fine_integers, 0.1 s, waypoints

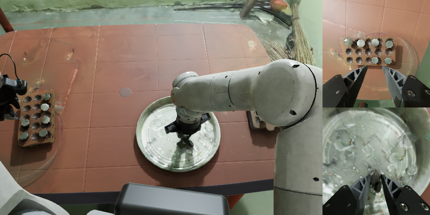R 404 -26 21, 0 0 -100, 47 -88 0, 25. L 366 515 122, 0 0 -100, -95 -32 0, 39. Camera 5 2 856, 51 7 -85, 14 -99 0
40363,-2620,2081,30458,7556,-21,2507,36621,51459,12222,-25522,18269,26,3860

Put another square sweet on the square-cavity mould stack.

40821,-2893,6643,30478,7549,-36,0,36989,46126,11885,-25641,18145,-89,4034
